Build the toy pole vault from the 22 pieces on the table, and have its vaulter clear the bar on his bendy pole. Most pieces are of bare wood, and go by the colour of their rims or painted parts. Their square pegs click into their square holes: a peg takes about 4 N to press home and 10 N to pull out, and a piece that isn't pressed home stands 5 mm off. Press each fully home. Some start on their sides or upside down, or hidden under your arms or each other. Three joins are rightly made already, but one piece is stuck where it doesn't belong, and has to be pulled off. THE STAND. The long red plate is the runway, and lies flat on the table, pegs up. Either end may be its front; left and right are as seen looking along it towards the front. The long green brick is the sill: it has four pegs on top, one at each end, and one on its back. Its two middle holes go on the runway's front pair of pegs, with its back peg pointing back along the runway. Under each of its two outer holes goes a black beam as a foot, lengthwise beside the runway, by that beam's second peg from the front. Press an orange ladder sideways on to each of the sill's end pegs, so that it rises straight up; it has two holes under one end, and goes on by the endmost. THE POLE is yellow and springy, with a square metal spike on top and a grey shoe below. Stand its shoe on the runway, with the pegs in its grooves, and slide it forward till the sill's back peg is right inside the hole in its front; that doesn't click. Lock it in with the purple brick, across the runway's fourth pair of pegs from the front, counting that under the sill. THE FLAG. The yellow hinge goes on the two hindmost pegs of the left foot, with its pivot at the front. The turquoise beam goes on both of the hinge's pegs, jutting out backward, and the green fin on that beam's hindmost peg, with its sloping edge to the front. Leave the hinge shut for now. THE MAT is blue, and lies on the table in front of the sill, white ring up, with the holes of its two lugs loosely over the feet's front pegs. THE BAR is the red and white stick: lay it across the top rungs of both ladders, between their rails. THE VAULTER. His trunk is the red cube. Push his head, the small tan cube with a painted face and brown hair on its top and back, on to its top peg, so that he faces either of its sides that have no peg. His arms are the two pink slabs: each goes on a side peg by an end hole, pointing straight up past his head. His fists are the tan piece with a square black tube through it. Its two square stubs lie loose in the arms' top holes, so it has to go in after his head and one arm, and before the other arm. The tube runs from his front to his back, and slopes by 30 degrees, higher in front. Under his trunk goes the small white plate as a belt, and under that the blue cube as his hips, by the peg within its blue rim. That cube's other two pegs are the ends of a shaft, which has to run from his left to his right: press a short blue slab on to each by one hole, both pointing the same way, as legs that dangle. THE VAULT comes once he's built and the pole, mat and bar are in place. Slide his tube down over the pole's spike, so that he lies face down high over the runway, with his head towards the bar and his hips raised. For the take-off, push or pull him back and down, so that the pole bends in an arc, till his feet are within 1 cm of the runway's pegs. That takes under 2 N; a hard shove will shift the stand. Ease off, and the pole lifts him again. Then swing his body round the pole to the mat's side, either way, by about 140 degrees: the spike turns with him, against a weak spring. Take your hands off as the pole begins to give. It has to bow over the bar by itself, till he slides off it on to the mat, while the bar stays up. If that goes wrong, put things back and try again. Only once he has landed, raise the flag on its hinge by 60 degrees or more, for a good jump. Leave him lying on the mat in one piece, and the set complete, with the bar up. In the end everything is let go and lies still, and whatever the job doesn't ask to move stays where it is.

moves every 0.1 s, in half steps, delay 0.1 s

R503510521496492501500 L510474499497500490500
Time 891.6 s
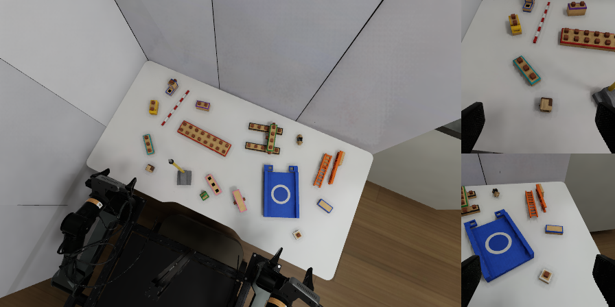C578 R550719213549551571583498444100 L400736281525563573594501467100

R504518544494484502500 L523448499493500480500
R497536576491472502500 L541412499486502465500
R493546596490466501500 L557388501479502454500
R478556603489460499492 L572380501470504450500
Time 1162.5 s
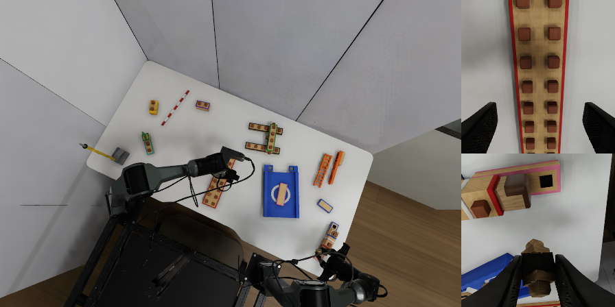C578 R588763211471590532429502429028 L490770287502600500591499460077

R517476440504586505490
R516484442507588505490
R514502449510586505490
R516516454511582504490
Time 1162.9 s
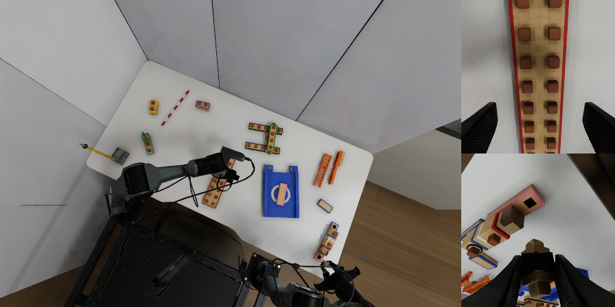C578 R591759200488589544404502470028 L490770287502600500591499460077

R518536474508562503490
R515548493505542503490
R511550504503522503490
R507546505501512502490
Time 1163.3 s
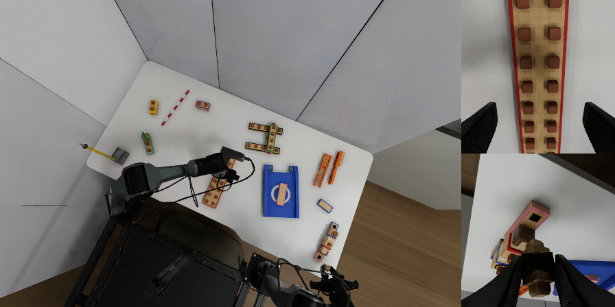C578 R593764197501587550400501501028 L490770287502600500591499460077

R505540506500506500490
R505538509
R504528505
R504518502
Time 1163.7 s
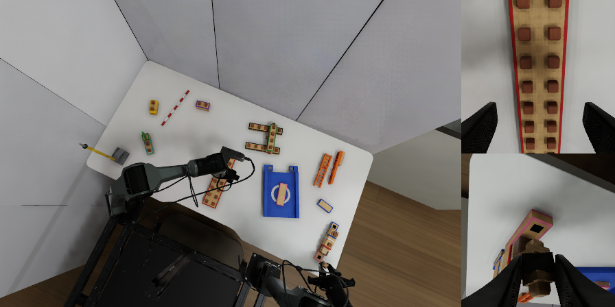C578 R594770198503586550400500506028 L490770287502600500591499460077

R503510497
R503508497
R502508496
R500508497
R502508496
R502508499
R503508497
R502508496
R502508496
R502506496
R502506499
R502508499
R500508497
R502506496
R502506496
R503506497
R502506499
R500506497
R502506496
R502506496
R502506499
R502506499
R500506497
R502504499501496504490
R501504502504492507490
R501504502505488512490
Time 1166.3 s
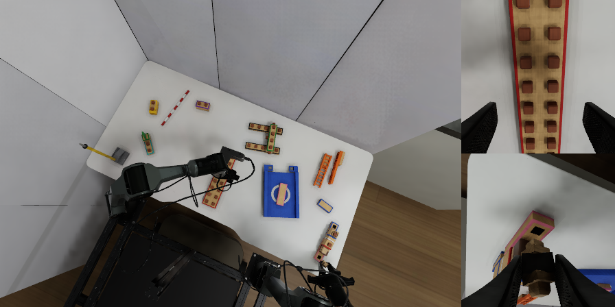C578 R594771199503586551400500505028 L490770287502600500591499460077

R500504503505484512490
R500506503506484513490
R500506503506484513490
R500506500506484513490
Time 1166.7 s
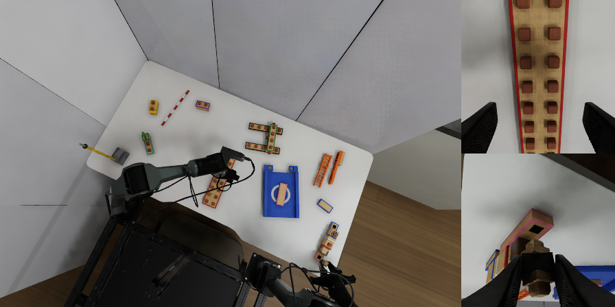C578 R594771200494584553400495498028 L490770287502600500591499460077

R498506501505484515490
R498506501503488510490
R497506503501492507490
R497506500
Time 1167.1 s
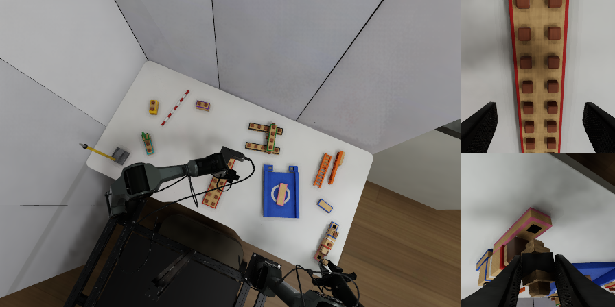C578 R594772201486582555401490490028 L490770287502600500591499460077

R499504498
R500504497
R500504497
R500504497
R500502497
R499502496
R500502497
R502502496
R500502497
R499502496
R499504496
R499504496
R500502497
R500502497
R500504497
R499504496
R499502496
R500502497
R500502497
R500502497
R500502497
R499502496
R499502496
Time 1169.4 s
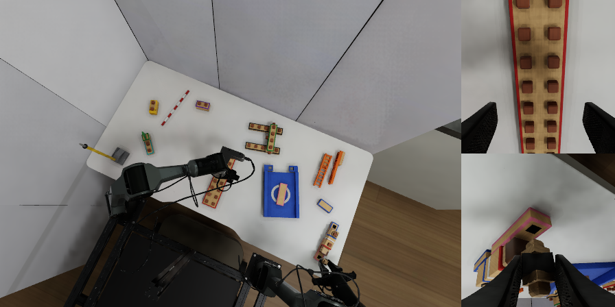C578 R594773201485582555401489489028 L490770287502600500591499460077

R499502498
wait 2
R498506501
R500510503502500499490
R498514504
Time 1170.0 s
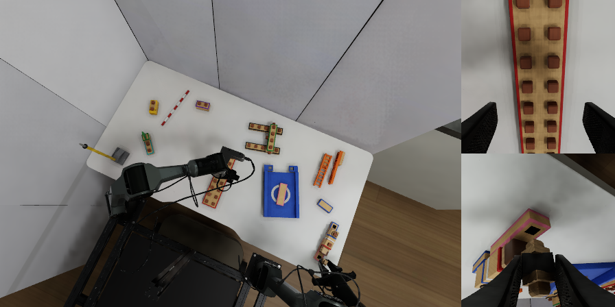C578 R594773201484582555401489489028 L490770287502600500591499460077

R498518504
R500522506
R498522507
R500516506
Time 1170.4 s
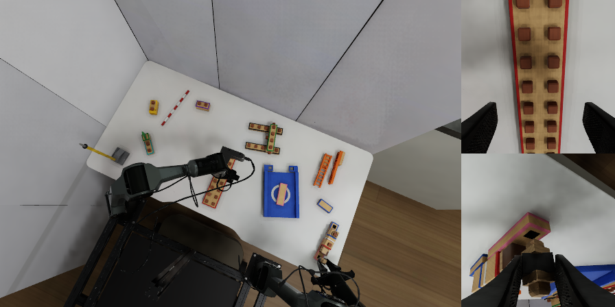C578 R594775201484582555401489488028 L490770287502600500591499460077

R500510503
R501508502
R501506502
R501506502
R500506500
R500506500
R500506500
R501506502
R501506502
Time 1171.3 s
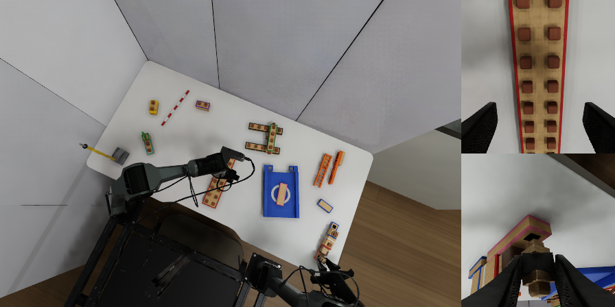C578 R594776202484582555401489488028 L490770287502600500591499460077

R498504501
R498504501
hold
hold
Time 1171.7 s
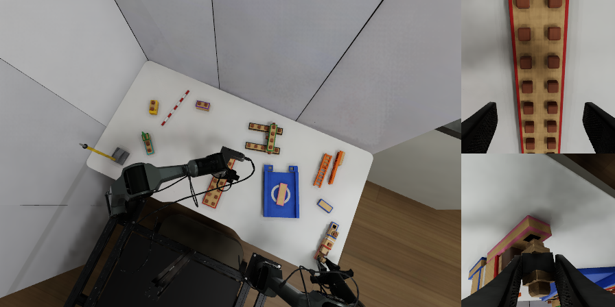C578 R594776202484582555401489488028 L490770287502600500591499460077

hold
hold
hold
hold
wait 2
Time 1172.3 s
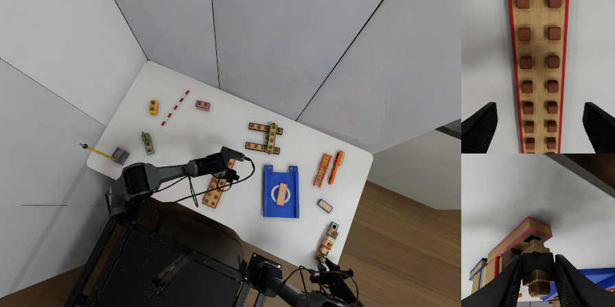C578 R594777202485582555401489489028 L490770287502600500591499460077

R501502502501502502490
R501504504
R502506506
R501508507
R501510504
R500510503
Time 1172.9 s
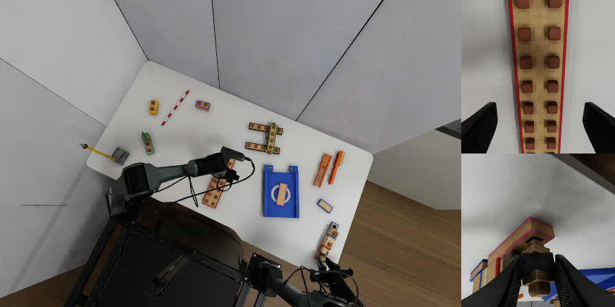C578 R594778203485582555401489489028 L490770287502600500591499460077

R500510500
R500510500
R500514500
R500516500
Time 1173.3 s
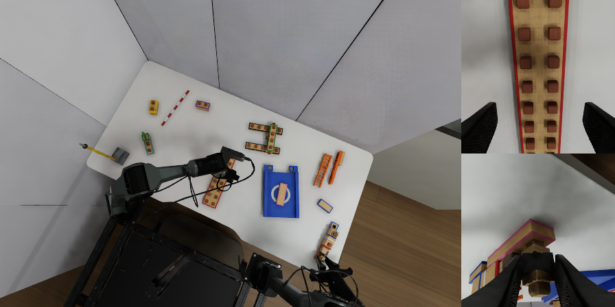C578 R594778203485582555401489489028 L490770287502600500591499460077

R500516500
R500514500
R498508501
hold
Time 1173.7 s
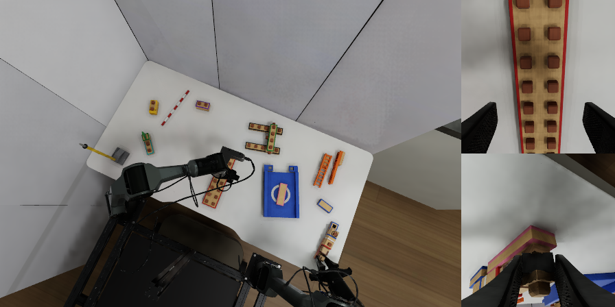C578 R594780203485582555401489489028 L490770287502600500591499460077

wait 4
R500502500
hold
R500502500500500500514
R500502500500500500510
R500502500500500500507
hold
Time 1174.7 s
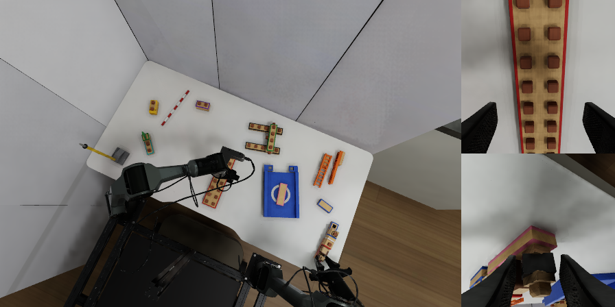C578 R594780203485582555401489489038 L490770287502600500591499460077

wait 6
R504480486
R508462472
R518436466495486494500
R530416461488474486500
R529424494485450479500
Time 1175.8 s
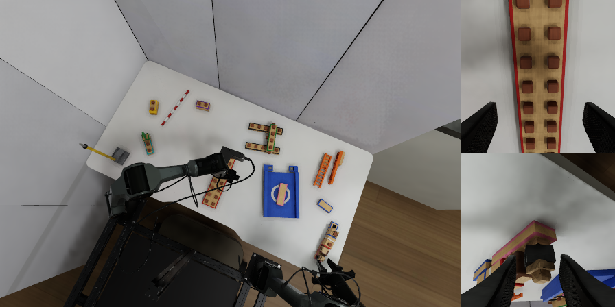C578 R596775200485583554401491485037 L490770287502600500591499460077

R522440529483430477500
R511456559485418476500
R509462569488412476500
R504466575489412475500
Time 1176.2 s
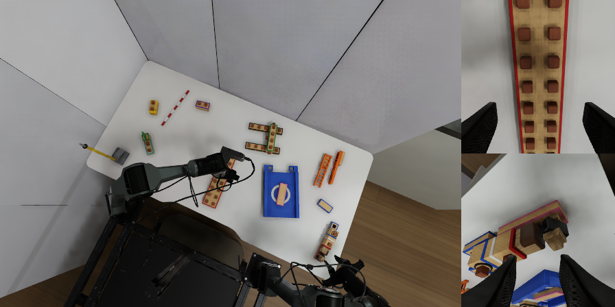C578 R599767206477589540413500451037 L490770287502600500591499460077

R500468579492412475500
R494472585492412475507
R491474587495410475507
R485474590495410475507
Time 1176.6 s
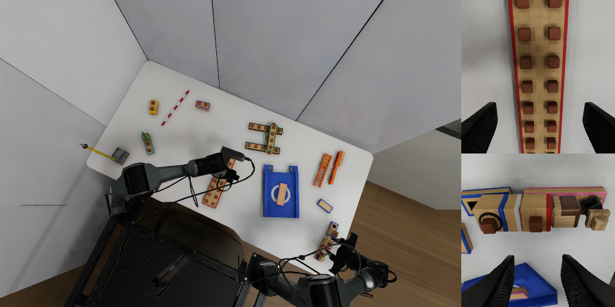C578 R597765222472593524449506415042 L490770287502600500591499460077

R482474592498412476500
R475476593499412474505
R472478596502412475500
R464480597503412473506
